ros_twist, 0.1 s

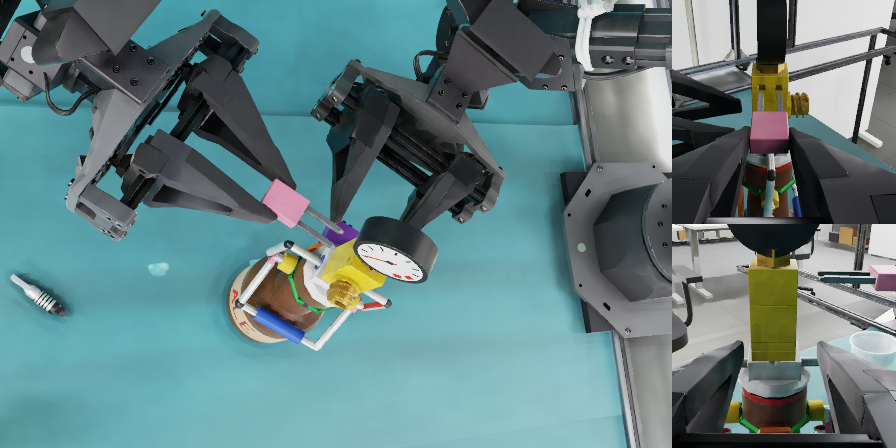R -11 -33 210, -81 57 10, 58 82 0, 38. L 4 49 243, -59 -80 1, -80 59 1, 19. Camera -114 199 696, 19 -38 -90, -9 -92 37

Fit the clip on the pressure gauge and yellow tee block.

right_twist: {linear: {x: -0.024, y: 0.016, z: -0.004}, angular: {x: -0.03, y: 0.00, z: -0.02}}
right_gripper: {position: 0.039}
left_twist: {linear: {x: 0.000, y: 0.000, z: 0.000}, angular: {x: 0.00, y: 0.00, z: 0.00}}
left_gripper: {position: 0.000}
